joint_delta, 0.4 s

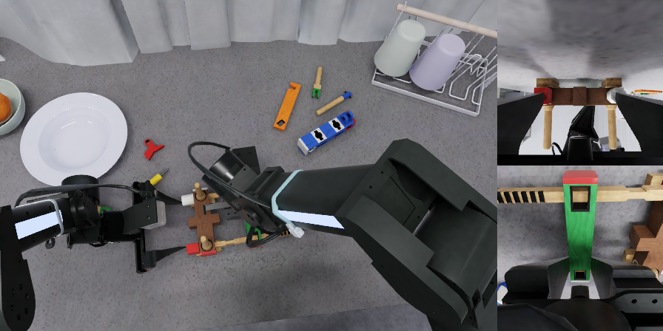R joints 33 126 66 -12 13 38, 367 -61 40, 33 -3 -94, 13 99 1, 26. L joints -1 141 77 -29 60 97, 360 86 30, -10 -85 -51, 99 -12 1, 88. Camera 157 6 756, 36 -11 -92, -29 -96 1

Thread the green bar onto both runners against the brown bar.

R517514527481505519474 L500500500500500500501
